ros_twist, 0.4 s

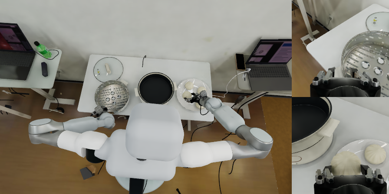R 480 -332 120, 49 38 -78, 61 -79 0, 68. L 310 377 116, 45 45 -77, 71 -70 0, 40. Camera -18 -8 1359, 35 2 -94, 8 -100 1

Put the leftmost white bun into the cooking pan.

right_twist: {linear: {x: 0.029, y: 0.147, z: 0.152}, angular: {x: 0.01, y: -0.01, z: 0.21}}
right_gripper: {position: 0.027}
left_twist: {linear: {x: 0.000, y: 0.000, z: 0.000}, angular: {x: 0.00, y: 0.00, z: 0.00}}
left_gripper: {position: 0.041}
